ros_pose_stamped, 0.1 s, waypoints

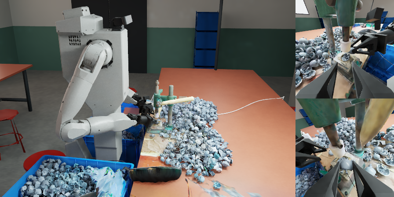R 312 73 93, 64 71 -30, 69 -70 -18, 34. L 286 166 101, 61 -77 -19, -78 -62 0, 38. Camera 466 -1688 899, -10 93 -34, 99 11 0
right_pose: {position: {x: 0.3122, y: 0.0725, z: 0.0929}, orientation: {x: -0.766, y: -0.255, z: -0.515, w: 0.289}}
right_gripper: {position: 0.0344}
left_pose: {position: {x: 0.2861, y: 0.1659, z: 0.1011}, orientation: {x: 0.694, y: -0.336, z: 0.575, w: 0.276}}
left_gripper: {position: 0.0382}

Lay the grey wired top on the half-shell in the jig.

right_pose: {position: {x: 0.3176, y: 0.0750, z: 0.0920}, orientation: {x: -0.765, y: -0.256, z: -0.516, w: 0.286}}
right_gripper: {position: 0.0284}
left_pose: {position: {x: 0.2862, y: 0.1658, z: 0.1007}, orientation: {x: 0.692, y: -0.337, z: 0.574, w: 0.279}}
left_gripper: {position: 0.0396}
